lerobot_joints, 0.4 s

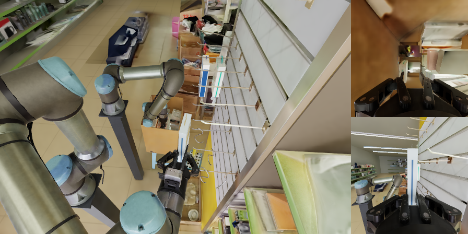R joints 48 -81 97 -32 -34 14, 483 -228 1491, 17 98 -14, 99 -17 0, 19. L joints 94 -6 126 -211 -91 9, 312 425 757, 0 -1 -100, 9 100 -1, 48. Camera 477 -543 2009, -4 66 -75, 100 7 0
{"right_j1.pos": 48.2, "right_j2.pos": -80.5, "right_j3.pos": 96.9, "right_j4.pos": -31.8, "right_j5.pos": -33.5, "right_j6.pos": 13.6, "right_grip.pos": 22, "left_j1.pos": 93.7, "left_j2.pos": -5.6, "left_j3.pos": 126.4, "left_j4.pos": -211.2, "left_j5.pos": -91.3, "left_j6.pos": 9.5, "left_grip.pos": 55}

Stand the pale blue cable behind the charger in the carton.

{"right_j1.pos": 46.6, "right_j2.pos": -83.1, "right_j3.pos": 97.9, "right_j4.pos": -29.6, "right_j5.pos": -35.0, "right_j6.pos": 12.9, "right_grip.pos": 0, "left_j1.pos": 95.9, "left_j2.pos": -7.7, "left_j3.pos": 128.7, "left_j4.pos": -211.2, "left_j5.pos": -90.7, "left_j6.pos": 11.7, "left_grip.pos": 64}
